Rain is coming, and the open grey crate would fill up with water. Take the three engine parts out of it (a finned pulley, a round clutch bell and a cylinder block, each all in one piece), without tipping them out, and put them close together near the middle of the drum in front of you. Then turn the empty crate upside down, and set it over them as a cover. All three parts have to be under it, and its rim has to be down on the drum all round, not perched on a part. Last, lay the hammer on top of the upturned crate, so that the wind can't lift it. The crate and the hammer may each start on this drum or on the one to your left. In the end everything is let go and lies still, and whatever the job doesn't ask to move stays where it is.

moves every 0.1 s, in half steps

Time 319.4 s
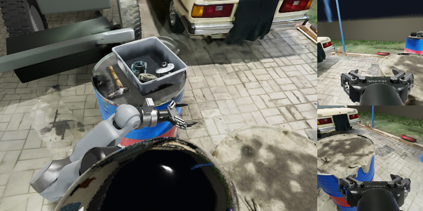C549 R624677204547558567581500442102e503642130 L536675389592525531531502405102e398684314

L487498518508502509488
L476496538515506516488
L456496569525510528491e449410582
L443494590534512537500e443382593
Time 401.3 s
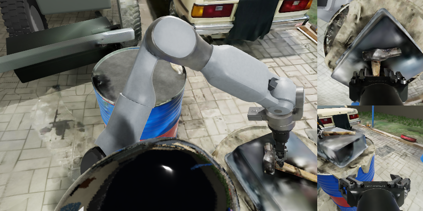C549 R624677204547558567581500442102e503642130 L608671331536591482545500590055e497565356

L490432510
L494466508
L501484504e494490489
Le501494490
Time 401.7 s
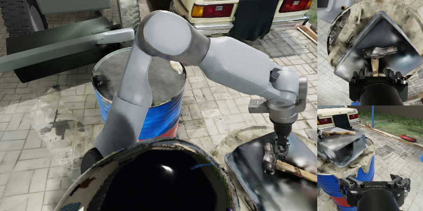C549 R624677204547558567581500442102e503642130 L606665333536592482544500590055e494560353

L503498500
hold
hold
hold
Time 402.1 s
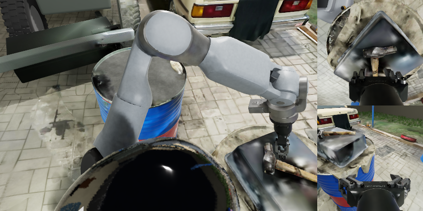C549 R624677204547558567581500442102e503642130 L606665333536591482544500590055e494560352

hold
hold
hold
hold
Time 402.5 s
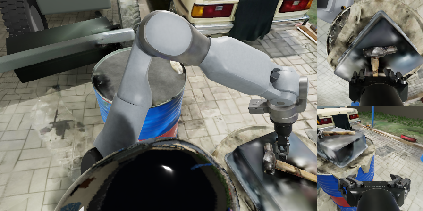C549 R624677204547558567581500442102e503642130 L607665333536591482544500590055e494560352

hold
hold
hold
hold
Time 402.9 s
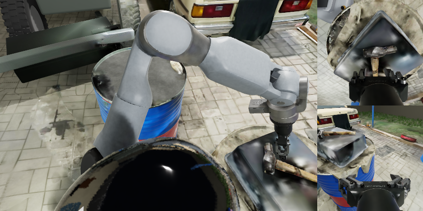C549 R624677204547558567581500442102e503642130 L607665333536591482544500590055e494560352

done
